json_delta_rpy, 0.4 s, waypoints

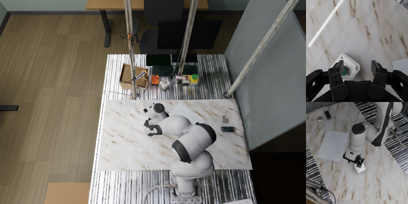R 393 239 143, 16 13 -98, 60 -80 -1, 55. Camera -189 232 1575, 46 0 -89, 0 -100 0

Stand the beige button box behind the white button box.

{"arm": {"position": {"x": 150.7, "y": -57.0, "z": 6.5}, "rotation": {"roll": 3.6, "pitch": -5.6, "yaw": -18.7}}}
